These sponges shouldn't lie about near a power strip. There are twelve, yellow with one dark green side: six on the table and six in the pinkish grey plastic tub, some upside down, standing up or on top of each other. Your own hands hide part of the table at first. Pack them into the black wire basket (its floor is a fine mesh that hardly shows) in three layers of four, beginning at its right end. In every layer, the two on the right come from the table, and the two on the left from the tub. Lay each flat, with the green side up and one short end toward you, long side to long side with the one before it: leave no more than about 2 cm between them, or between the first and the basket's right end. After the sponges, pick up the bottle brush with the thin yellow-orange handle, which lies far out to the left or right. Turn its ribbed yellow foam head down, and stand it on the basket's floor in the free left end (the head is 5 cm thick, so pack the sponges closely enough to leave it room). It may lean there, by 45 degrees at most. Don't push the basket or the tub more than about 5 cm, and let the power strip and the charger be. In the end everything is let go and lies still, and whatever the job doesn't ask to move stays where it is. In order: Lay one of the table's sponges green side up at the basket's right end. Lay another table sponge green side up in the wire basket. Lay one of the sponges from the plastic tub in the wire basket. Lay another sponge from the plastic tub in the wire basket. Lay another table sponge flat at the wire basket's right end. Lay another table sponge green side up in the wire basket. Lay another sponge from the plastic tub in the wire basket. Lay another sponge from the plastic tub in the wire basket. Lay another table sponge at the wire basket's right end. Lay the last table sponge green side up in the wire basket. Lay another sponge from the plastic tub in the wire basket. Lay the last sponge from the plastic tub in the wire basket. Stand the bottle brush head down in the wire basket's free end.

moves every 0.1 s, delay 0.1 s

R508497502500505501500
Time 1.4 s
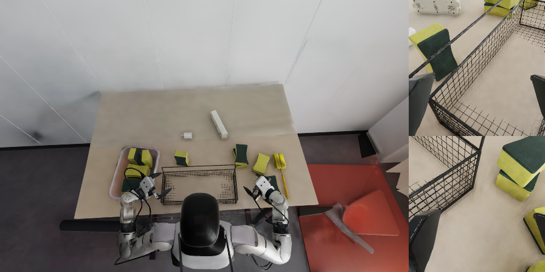C560 R551759340445553565570487570081e570741263 L454745335575534557558508419081e425742265

R516495504499511502500
R524493505499516502500
R526492505499518503500
R529494503498519503500
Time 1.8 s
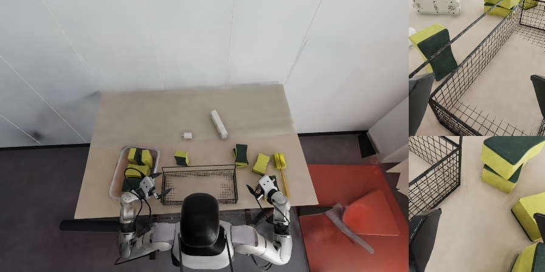C560 R558758341455553572581489558081e570741263 L454745335575534557558508419081e425742265

R530495502498520503500
R530496499497521503500
R530497497497521503500
R519498497497514502500
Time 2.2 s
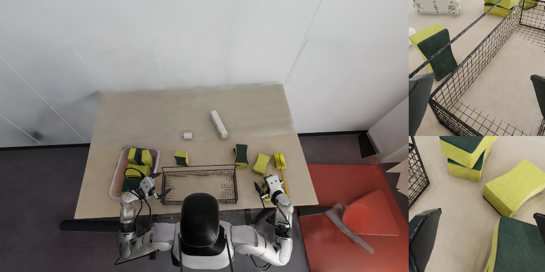C560 R568757341472554579593494537081e569741262 L454745335575534557558508419081e425742265

R517498495497513501500
R517498494497513501500
R516498494497512501500
R513499493496511502500
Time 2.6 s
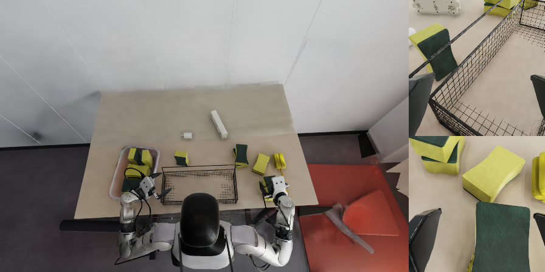C560 R574757339483557580597497523081e569742261 L454745335575534557558508419081e425742265

R510499493495511502500
R508499493496510502500
R505499495497507501500
R503496494494506500500
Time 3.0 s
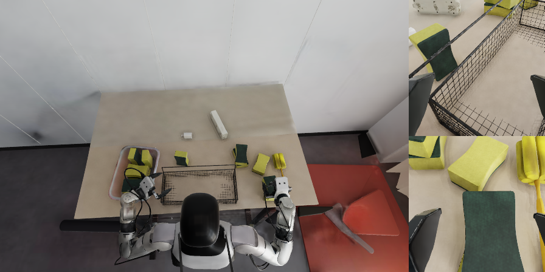C560 R576757337490561579599499512081e569742262 L454745335575534557558508419081e425742265

R502491493491505500500
R501493494492503500500
R501498495496502500500
R501500498
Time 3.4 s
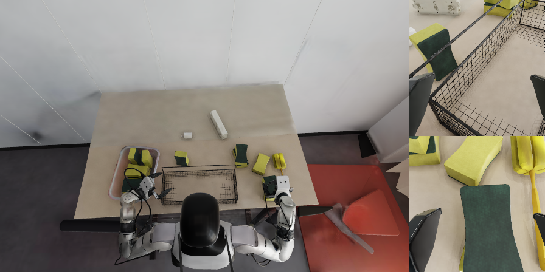C560 R577756335494567574600501507081e570740265 L454745335575534557558508419081e425742265

R501498500
hold
hold
R502505503500497499500
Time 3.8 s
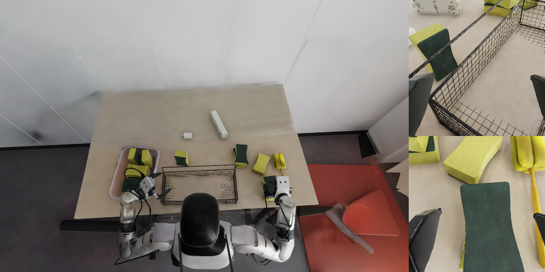C560 R577756335494567574600501507081e571740264 L454745335575534557558508419081e425742265

R504511507500494498500
R503518510498494499500
R501520510496495499500
R500515507496497499500
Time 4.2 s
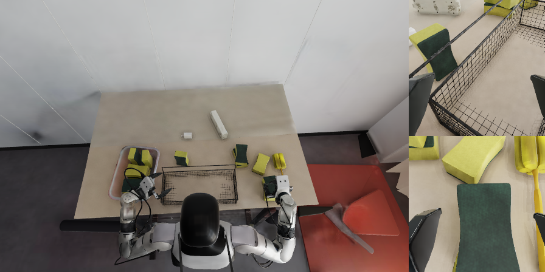C560 R578760338490568572599500513081e571739264 L454745335575534557558508419081e425742265

R500513505498499499500
R500512505
R500510506499500499500
R500509505
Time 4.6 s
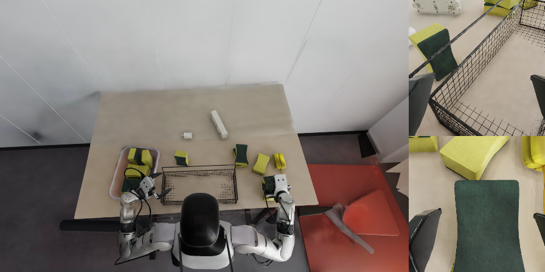C560 R577764339490570571599500514081e571740266 L454745335575534557558508419081e425742265

R500509504
R501508504
R501508504
R500507504
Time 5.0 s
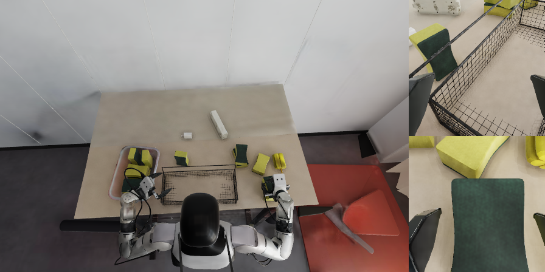C560 R577767340490571570599500514081e571740266 L454745335575534557558508419081e425742265

R500504503501500500460
R500502502501500500460
R500500502501500500468
R500500501500500500484
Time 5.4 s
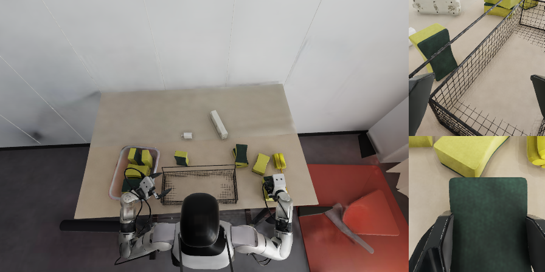C560 R577768341490570570599500514050e570741267 L454745335575534557558508419081e425742265

R500500501500500500485
R500501501500500500485
hold
hold
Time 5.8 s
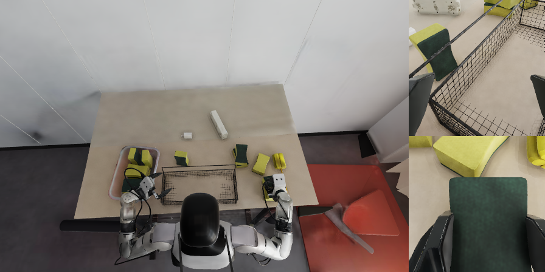C560 R577768341490570570599500514050e570741267 L454745335575534557558508419081e425742265

hold
hold
R500492500501499500490
R500485499502499500490
R497475500506497500490
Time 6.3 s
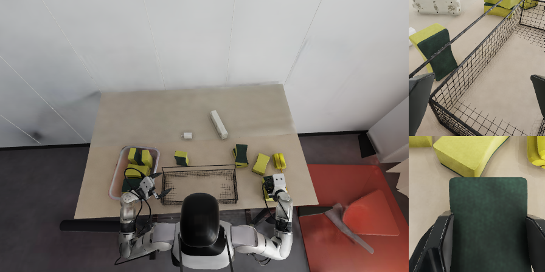C560 R577768341490570570599500514050e570741267 L454745335575534557558508419081e425742265

R494468501509495501490
R485470504511491502490
R476473507512487503490
R467478508513485504490
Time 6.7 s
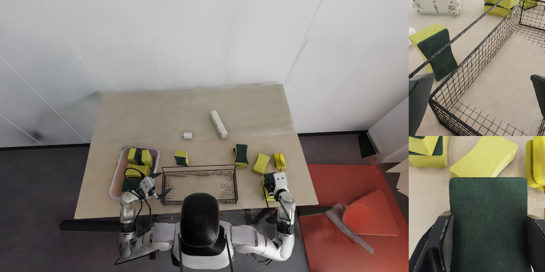C560 R574758342483563576598500521050e571740266 L454745335575534557558508419081e425742265

R462481507513485505490
R472487504509489504490
R469488503507489505490
R464488502507489506490
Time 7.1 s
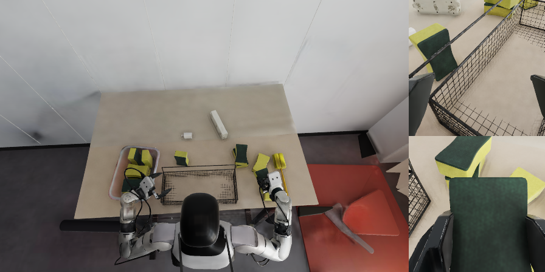C560 R563752345468550580593501537050e569742266 L454745335575534557558508419081e425742265

R463488502508489506490
R462488500507489505490
R460486498506490506490
R457486497506490507490
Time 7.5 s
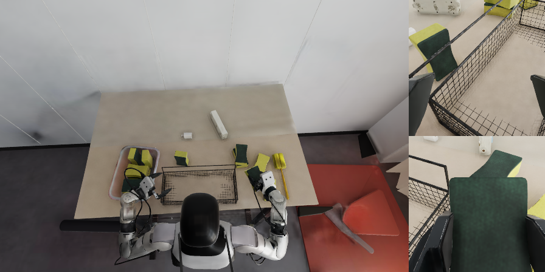C560 R552748345456541580588503547050e567745267 L454745335575534557558508419081e425742265

R457489494504491507490
R456490493502492507490
R455490492501492507490
R469495493500494505490
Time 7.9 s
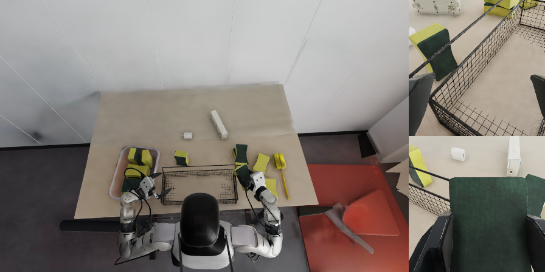C560 R536743344445531578583508555050e563749269 L454745335575534557558508419081e425742265

R470502491498496504490
R465505491496498505490
R457505489495497506490
R461517491492502502490e484511506
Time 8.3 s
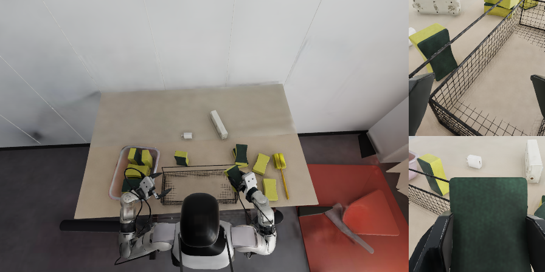C560 R525742342442528577582514556050e559753272 L454745335575534557558508419081e425742265

R467527492489506499490e484509502
R474525493491505498490
R482524496492506496490
R489522500494507494490
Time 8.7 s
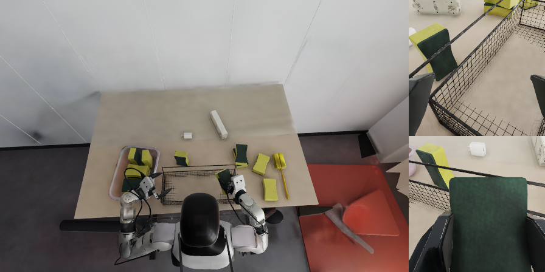C560 R518749341449536578586517548050e554756273 L454745335575534557558508419081e425742265

R493522501494508494490e495502501
R494515500496504496490e502499499
R494512499497504497490
R494512498497505496490
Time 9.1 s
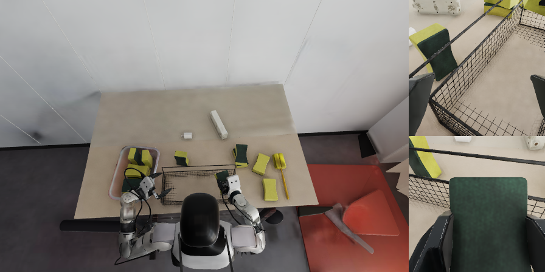C560 R518756343461544581592513537050e552757273 L454745335575534557558508419081e425742265

R496511498498505495490
R497511498498505494490e499501500
R495507498499503496490
R495507498499505496490
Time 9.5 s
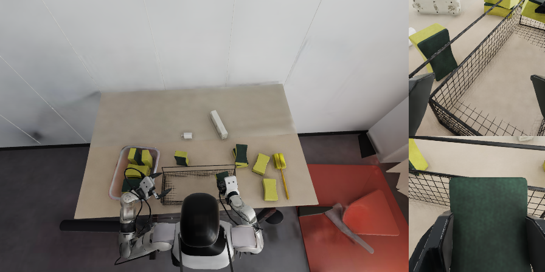C560 R518759343471548583595507529050e550757273 L454745335575534557558508419081e425742265

R495507498500507494490
R496506499500506494490
R496504498501506492490
R496501498502507492490e494502505
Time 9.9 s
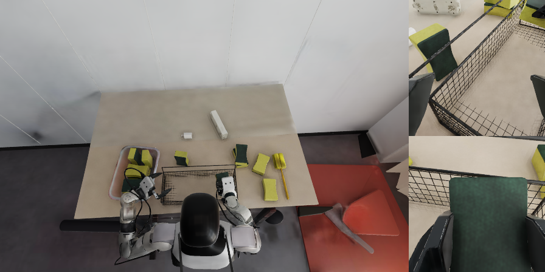C560 R519761343482549585598501520050e548758274 L454745335575534557558508419081e425742265

R495501497502504494490e497501504
R494500497
R494500498
R495501498
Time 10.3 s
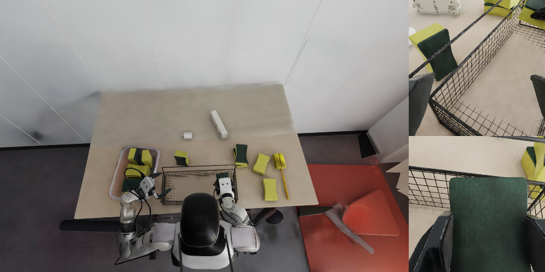C560 R519761343490548587599494514050e547758275 L454745335575534557558508419081e425742265

R495501498
R495500498
R496500498
R497500498
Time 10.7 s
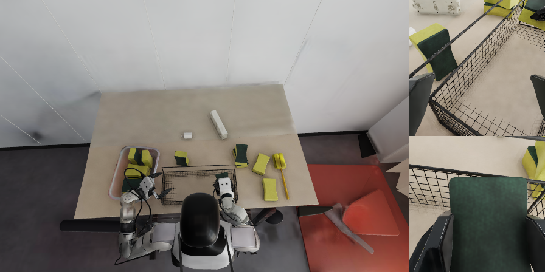C560 R518761343490549587599494515050e547758275 L454745335575534557558508419081e425742265

R498500499
hold
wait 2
R503505501496504500490
R506511502492508501490
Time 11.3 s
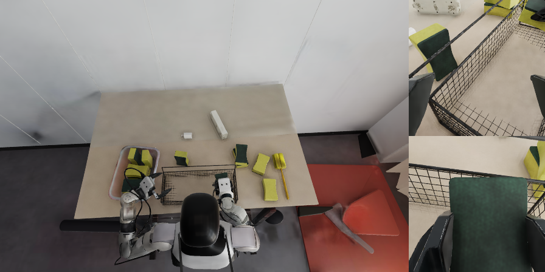C560 R518761343490549587599494514050e545759275 L454745335575534557558508419081e425742265

R508519504489509499490
R510522505489508498490
R508518504491505498490e501499508
R506515503493503498490e505498508
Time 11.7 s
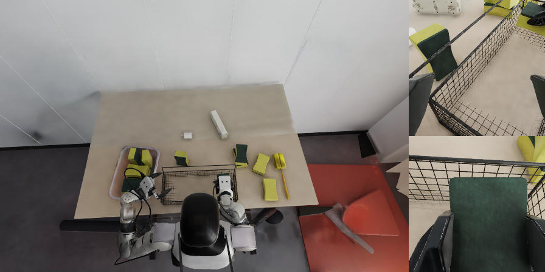C560 R521767344499559581600495505050e541760277 L454745335575534557558508419081e425742265

R503513503494502499490
R502511502494502500490
R502509502495501500490
R503509502495500500490e506498506
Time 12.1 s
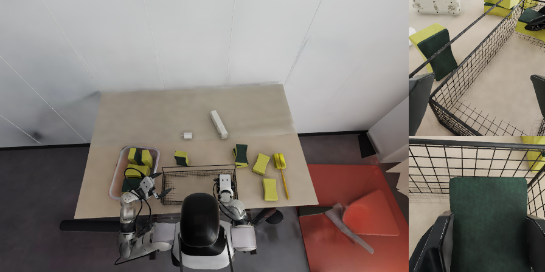C560 R522771344502563577600494503050e542759278 L454745335575534557558508419081e425742265

R502507502496499500490e509497506
R497503502498499500516
R492501500499499501516
R494500500500500500511
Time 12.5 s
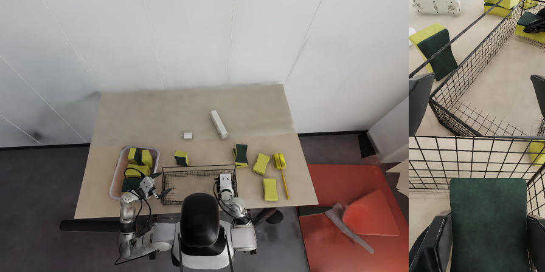C560 R522773345502567575600494503064e543759280 L454745335575534557558508419081e425742265

R496500501
R498500501
hold
hold
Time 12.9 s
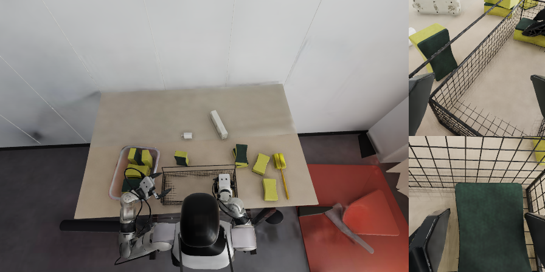C560 R521773344501567575600494503065e542759280 L454745335575534557558508419081e425742265

hold
hold
hold
hold
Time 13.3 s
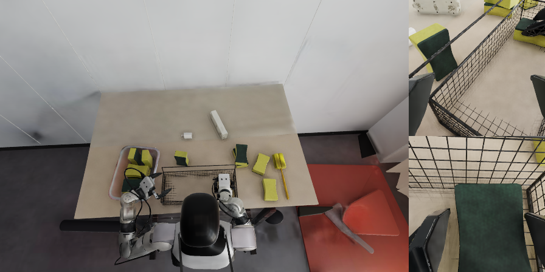C560 R521773345502567575600494503065e542759280 L454745335575534557558508419081e425742265

R500493500501500500500
R500486499503500500500
R499475497508499501500
R499469497511498501500
R502463500514498504500e513497502
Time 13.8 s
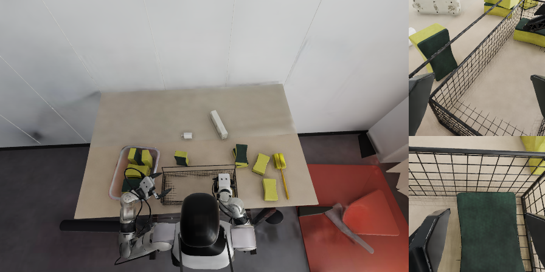C560 R520767345501562578600494503065e541759281 L454745335575534557558508419081e425742265

R506461503516498506500e520495503
R517459509517499509508
R525460512516500512508
R534468512512503511505
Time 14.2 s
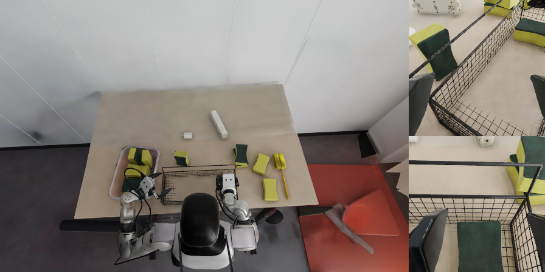C560 R525752347495544590600502505072e548757281 L454745335575534557558508419081e425742265

R537474512509505509500
R536479511507505508500
R539487512502507506500e521488497
R542494513499509505500e520488500
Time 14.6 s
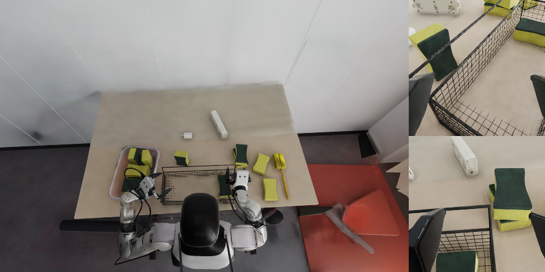C560 R535745351496536593599510501073e555754280 L454745335575534557558508419081e425742265

R541497514497510504500
R540503514495511504500
R540510514491512503500
R534512511491511502500
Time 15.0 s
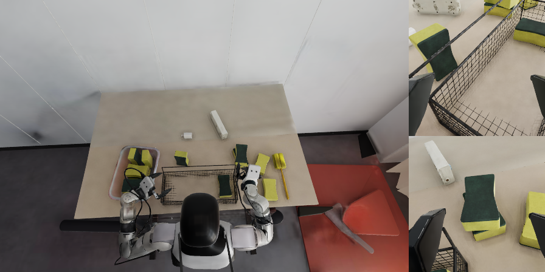C560 R548746356504540592598514489073e560751282 L454745335575534557558508419081e425742265

R533516511489511501500
R534520511487512500500
R527515508489509500500
R523516505488508500500
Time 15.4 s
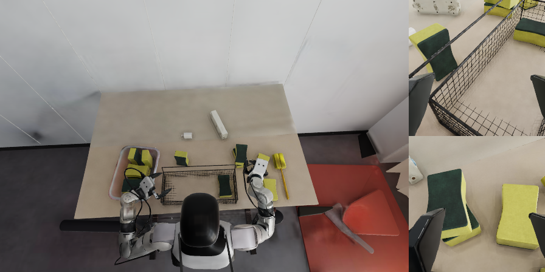C560 R559752361516554583595513473073e561748287 L454745335575534557558508419081e425742265

R521516505488507500500
R520514505489507499500
R517513504489506500500
R515510503490506500500
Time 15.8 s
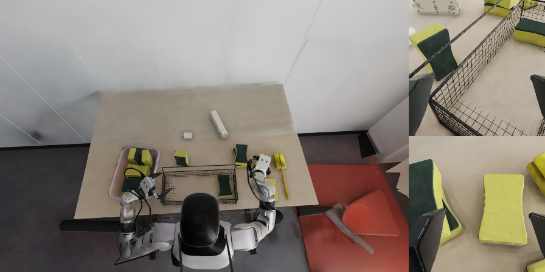C560 R564757362521563575593510466073e561746291 L454745335575534557558508419081e425742265

R514509503490505500500
R512507502492504500500
R510505501492503501500
R508504502491503501500
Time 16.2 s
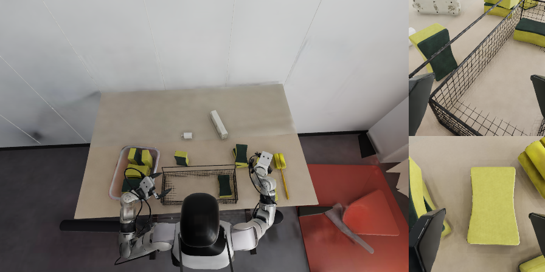C560 R567761364524571566592506460073e561744295 L454745335575534557558508419081e425742265

R507504502490503502500
R506503501493502501500
R505503500492502502500
R504501500490502503500
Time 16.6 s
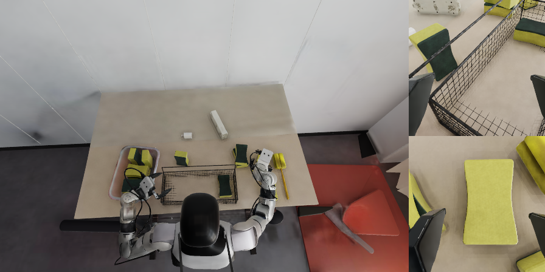C560 R568764364525579556590502457073e560740300 L454745335575534557558508419081e425742265

R504499500493502503500
R504499499496501501500
R504497500
R503495501
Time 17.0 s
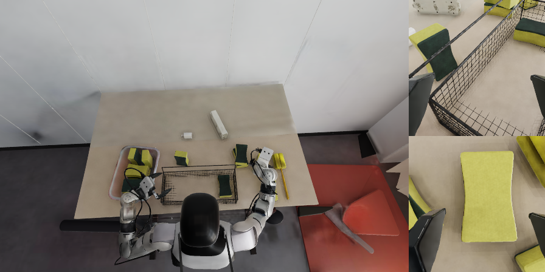C560 R568765364523584549590501456073e559738303 L454745335575534557558508419081e425742265

R504494501
R503494501
R502495501
R501496501
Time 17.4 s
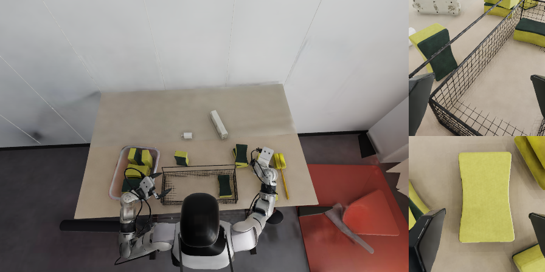C560 R569764364524584549590500456073e560738303 L454745335575534557558508419081e425742265

R501497501
hold
hold
hold
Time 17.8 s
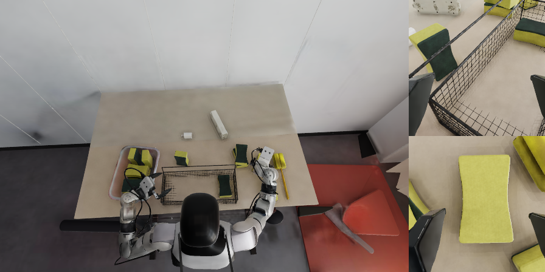C560 R569764364524583550590501456073e560738303 L454745335575534557558508419081e425742265

hold
R499510498499499501500
R498519497498498502500
R500518496
R500517499
R501517501498500500500
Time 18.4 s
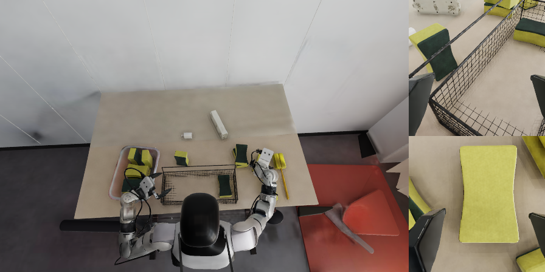C560 R568768364521584550591503458073e560739302 L454745335575534557558508419081e425742265

R502518501497500500500
R503517500497500500500
R503513501
R503511501
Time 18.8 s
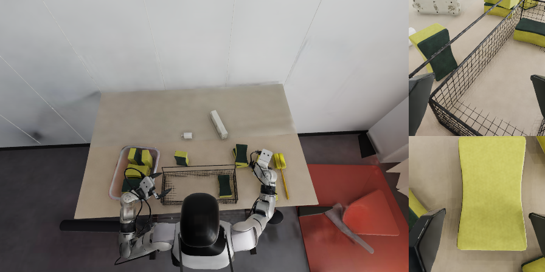C560 R568772364519585549591503458073e560739301 L454745335575534557558508419081e425742265

R502509500
R502509500498501499500
R502511499497501499500
R502509499497500500462
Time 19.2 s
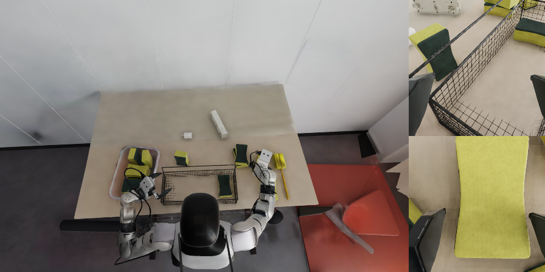C560 R569775365520586548591502458073e560739302 L454745335575534557558508419081e425742265

R500505500499500500462
R500502500499500499477
R500502500500500499485
R500503499499500499485
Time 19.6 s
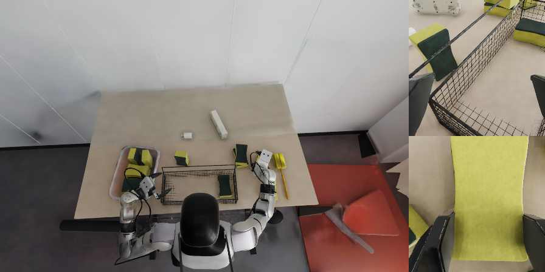C560 R569776365520586547591502458051e560739302 L454745335575534557558508419081e425742265

R500502499500500500485
R500502499
R499502499
hold
